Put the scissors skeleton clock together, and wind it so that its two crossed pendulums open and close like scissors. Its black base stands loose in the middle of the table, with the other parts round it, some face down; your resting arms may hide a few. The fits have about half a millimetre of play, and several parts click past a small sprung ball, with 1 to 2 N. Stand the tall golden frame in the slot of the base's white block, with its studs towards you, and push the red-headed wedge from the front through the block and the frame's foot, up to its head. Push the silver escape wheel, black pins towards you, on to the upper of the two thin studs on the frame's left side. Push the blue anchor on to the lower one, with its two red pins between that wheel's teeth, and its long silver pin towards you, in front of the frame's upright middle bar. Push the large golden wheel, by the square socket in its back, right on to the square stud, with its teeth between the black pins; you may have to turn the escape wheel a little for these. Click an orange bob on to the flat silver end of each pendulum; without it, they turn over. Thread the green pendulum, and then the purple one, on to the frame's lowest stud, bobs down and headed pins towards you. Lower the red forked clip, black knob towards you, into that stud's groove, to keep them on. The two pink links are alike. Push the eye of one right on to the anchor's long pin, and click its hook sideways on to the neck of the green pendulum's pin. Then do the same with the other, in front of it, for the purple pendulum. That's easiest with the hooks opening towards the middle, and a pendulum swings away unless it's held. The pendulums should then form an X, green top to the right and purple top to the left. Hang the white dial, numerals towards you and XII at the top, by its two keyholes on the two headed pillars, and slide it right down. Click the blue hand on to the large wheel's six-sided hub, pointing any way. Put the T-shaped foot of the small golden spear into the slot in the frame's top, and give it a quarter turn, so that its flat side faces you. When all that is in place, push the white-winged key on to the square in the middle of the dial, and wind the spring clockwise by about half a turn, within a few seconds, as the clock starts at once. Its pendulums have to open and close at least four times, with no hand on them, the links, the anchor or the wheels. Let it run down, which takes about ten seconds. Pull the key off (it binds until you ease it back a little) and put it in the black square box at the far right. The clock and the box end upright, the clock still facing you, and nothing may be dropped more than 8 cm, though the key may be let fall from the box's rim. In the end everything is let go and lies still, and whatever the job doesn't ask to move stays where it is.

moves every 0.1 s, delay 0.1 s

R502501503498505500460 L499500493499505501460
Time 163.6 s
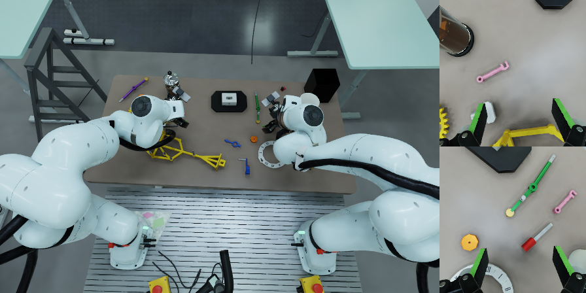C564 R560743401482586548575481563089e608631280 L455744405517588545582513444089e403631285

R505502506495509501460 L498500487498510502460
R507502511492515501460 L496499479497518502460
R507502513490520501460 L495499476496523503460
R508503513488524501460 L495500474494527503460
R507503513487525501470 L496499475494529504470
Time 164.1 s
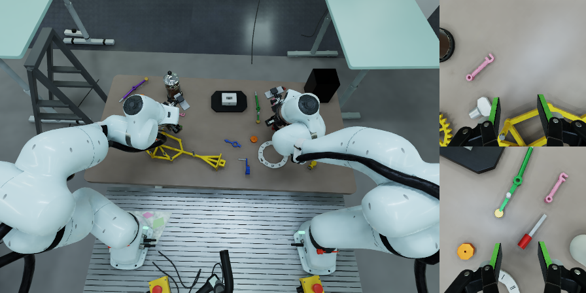C564 R564744405492592539592491539044e605631285 L453744395524591533557514419044e395632282

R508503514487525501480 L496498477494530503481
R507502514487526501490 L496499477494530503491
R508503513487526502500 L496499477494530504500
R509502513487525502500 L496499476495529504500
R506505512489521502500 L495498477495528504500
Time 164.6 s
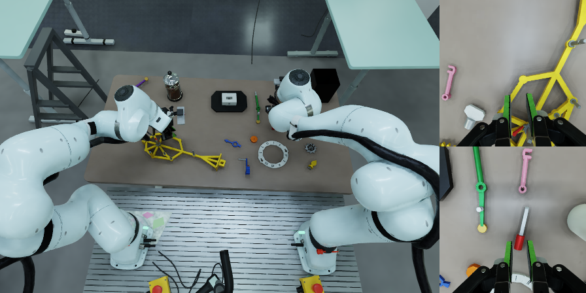C564 R569746411502598517600500493024e603632297 L451744382528596508504507400024e386633280

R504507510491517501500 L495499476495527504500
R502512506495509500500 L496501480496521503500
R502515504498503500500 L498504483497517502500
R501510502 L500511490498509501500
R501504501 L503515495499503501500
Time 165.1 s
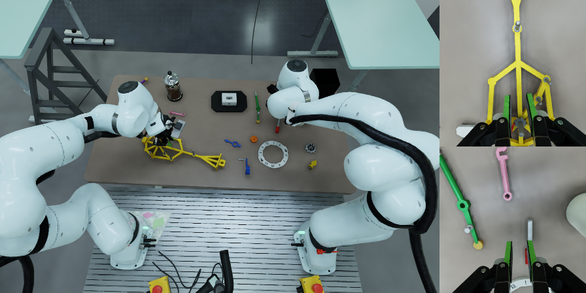C564 R570752414502600508597500478024e603635307 L448746372523597492469500405024e383634281

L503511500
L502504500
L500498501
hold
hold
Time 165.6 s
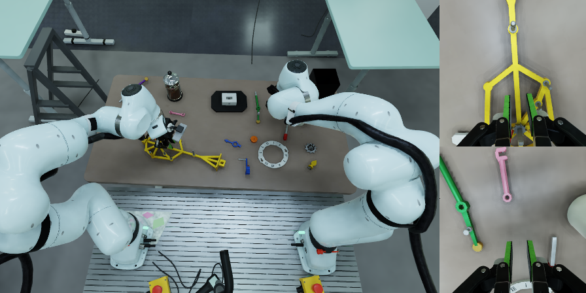C564 R570752414502600509597500478024e603635307 L449749372522597492469500405024e384634283

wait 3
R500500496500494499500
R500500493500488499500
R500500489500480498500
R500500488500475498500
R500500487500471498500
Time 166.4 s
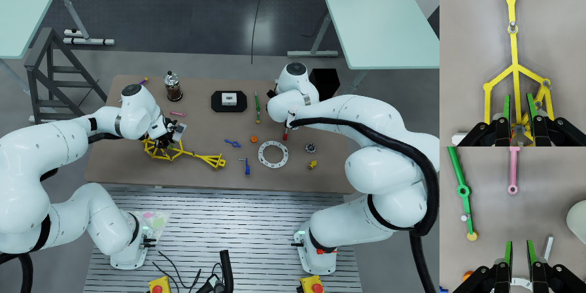C564 R571752410504600509600496505024e603634304 L449749372523597492469500405024e384634283

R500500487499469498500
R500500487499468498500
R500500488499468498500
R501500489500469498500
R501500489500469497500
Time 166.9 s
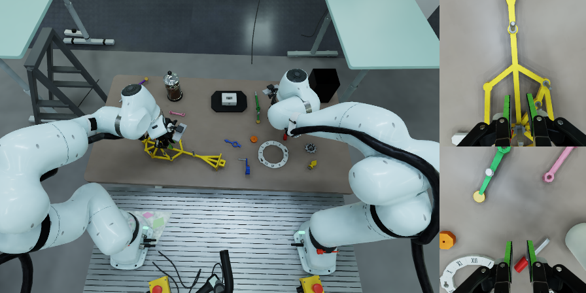C564 R571751403504599509580491560024e603632297 L449749372523597492469500405024e384634283

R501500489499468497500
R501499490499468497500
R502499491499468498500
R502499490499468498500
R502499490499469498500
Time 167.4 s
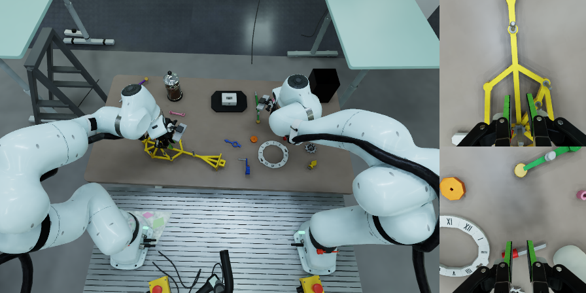C564 R572751398504599510531489594024e604631292 L449749372523597492469500405024e384634283

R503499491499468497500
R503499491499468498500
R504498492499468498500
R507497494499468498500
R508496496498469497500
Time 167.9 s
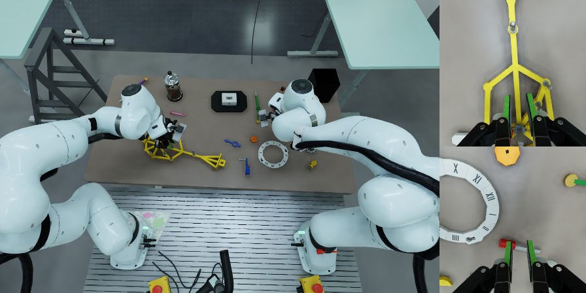C564 R574750393504599510472491596024e605631286 L449749372523597492469500405024e384634283

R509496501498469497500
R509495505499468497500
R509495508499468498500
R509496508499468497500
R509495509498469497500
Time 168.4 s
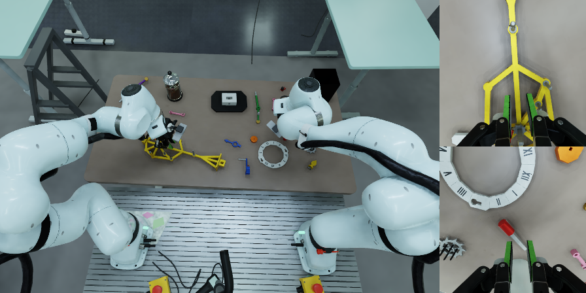C564 R579748395504599510423497563024e607631285 L449749372523597492469500405024e384634283

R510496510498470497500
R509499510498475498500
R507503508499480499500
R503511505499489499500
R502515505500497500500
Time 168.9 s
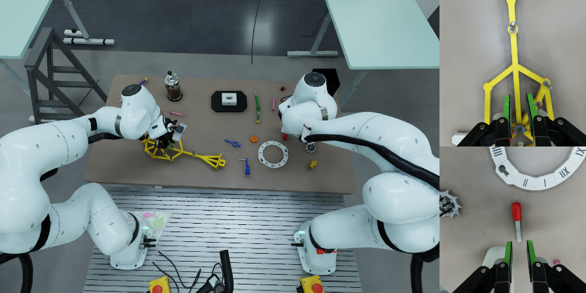C564 R583748398504600509404501528024e608631288 L449749372523597492469500405024e384634283

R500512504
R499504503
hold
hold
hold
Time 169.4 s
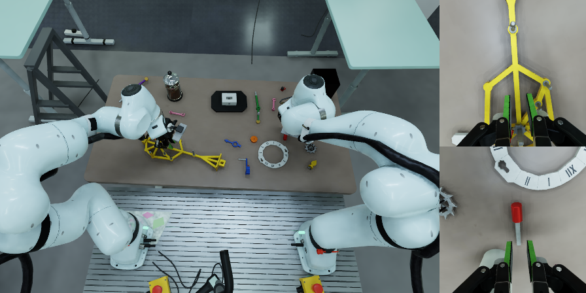C564 R583751399504600509404501528024e607631292 L449749372523597492469500405024e385633284

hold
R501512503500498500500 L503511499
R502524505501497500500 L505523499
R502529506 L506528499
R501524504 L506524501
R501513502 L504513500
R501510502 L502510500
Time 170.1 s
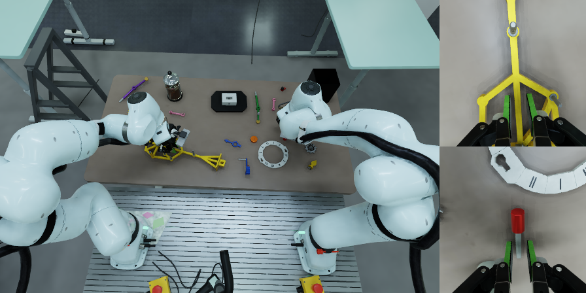C564 R584761401504599510403501525024e606632297 L452759371523597492469500405024e389632288

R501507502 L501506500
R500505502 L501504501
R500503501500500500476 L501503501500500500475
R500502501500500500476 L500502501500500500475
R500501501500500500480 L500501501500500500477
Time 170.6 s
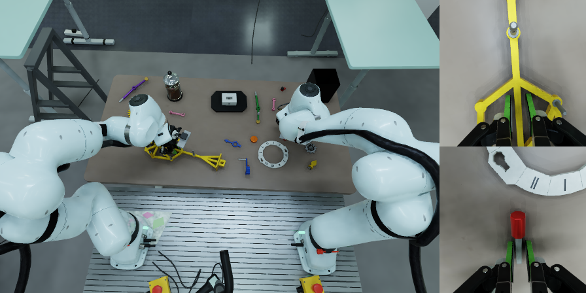C564 R584764401504599509403501525010e606632299 L452761371523597492469500405011e390632290

R500501501500500500490 L500501501500500500488
R500501501500500500492 L500501500500500500490
R500501501500500500492 L500501500500500500490
R501501501500500500492 L500501500500500500490
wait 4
L500494500
L500487500
L501474501
L501464502501500501490
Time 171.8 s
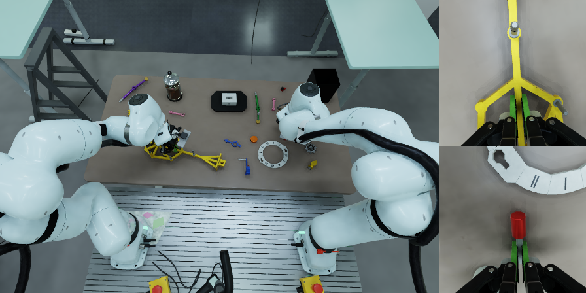C564 R584764401504599510403501525008e606633300 L453757371523597492469500405009e389632288

L507459510506504505490
L513460517510507508490
L523456528515509512490
L526454534517511514490
L528453539520513517490
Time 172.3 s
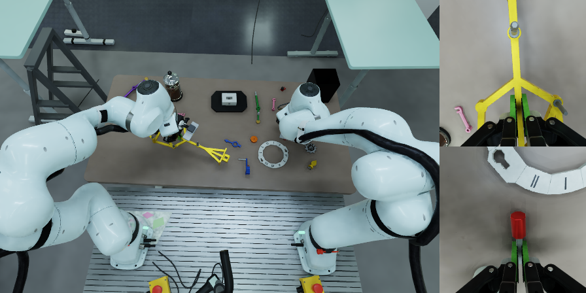C564 R584764401504599510403501525008e606633300 L461737381510599511454514412009e390632284

L527455538521514517490
L525457536522513517490
L524457535522513517490
L524460536522514517490
L526461537523514517490
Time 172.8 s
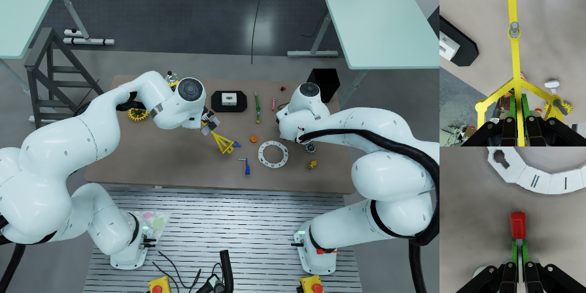C564 R584764401504599510403501525008e606633300 L476717399490587547426525437009e401631287

L526463539523514516490
L529464539523514516490
L531466542523514516490
L532467543524514516490
L535468546523514515490
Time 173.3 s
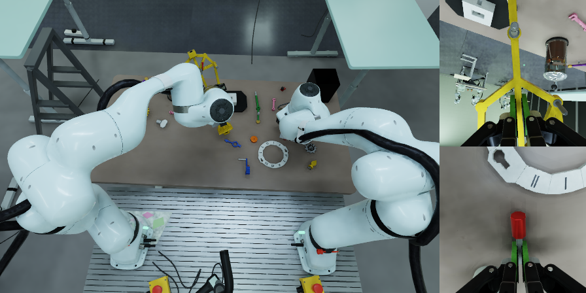C564 R584764401504599510403501525008e606633300 L492702418486558581406519471009e413632295

L537467548523514515490
L536469547521513513490
L535471542518511511490
L526476532513508508490
L519478526510505505490
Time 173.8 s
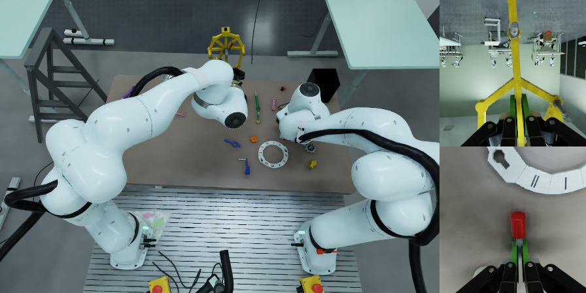C564 R584764401504599510403501525008e606633300 L511691439496527596400502496009e425636307

L511491516506503502490
L507499511505502501490
L503505505503501500490
L501505503
L499498502
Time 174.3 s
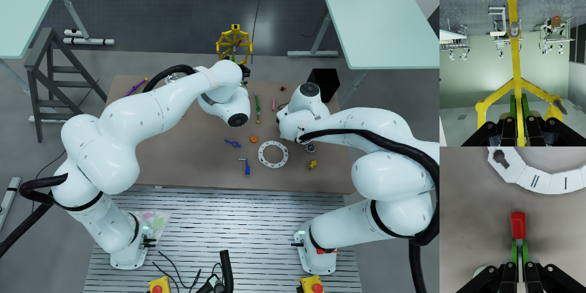C564 R584764401504599510403501525008e606633300 L514694443499523597400499499009e429638311

L499493501
L499490501
L499491501
L499491501
L499491501
L499493500
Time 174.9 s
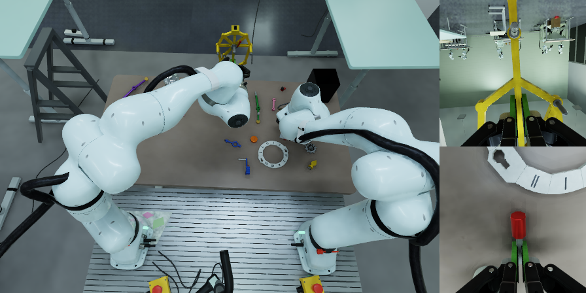C564 R584764401504599510403501525008e606633300 L514693443499522598400500499009e430639312

L499497500
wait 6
L499501500
L499503501
L499506501
L500507500
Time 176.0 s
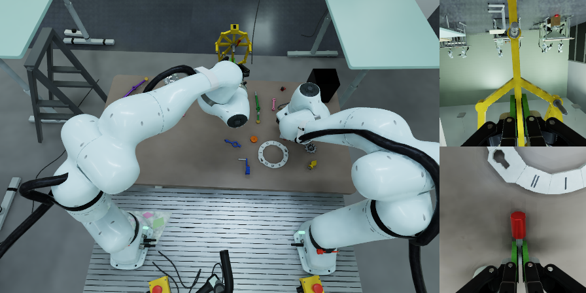C564 R584764401504599510403501525008e606633300 L514694443499521598400500499009e429638312

L501507500
L501507501
L501507501
L501507501
L501507501
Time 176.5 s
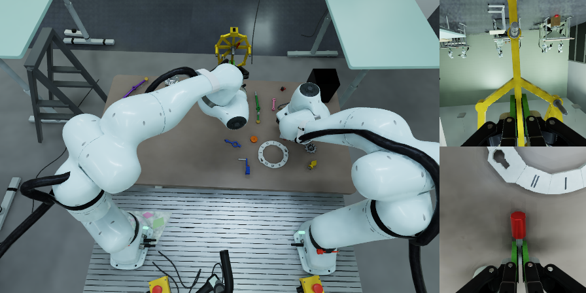C564 R584764401504599510403501525008e606633300 L513697443499521598400500499009e430639312

L501507501
L501507501
L501508501
L501507501
L501506500
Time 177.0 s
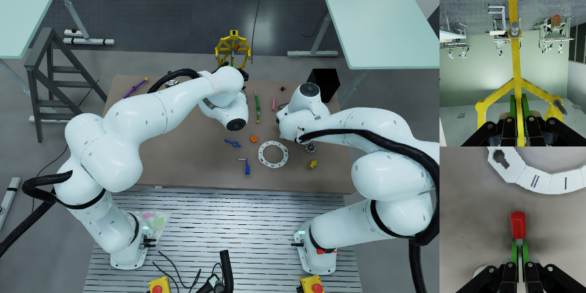C564 R584764401504599510403501525008e606633300 L514700443499521598400500499009e431639313

L501505500
L501504500
L501503501
L501502501
hold
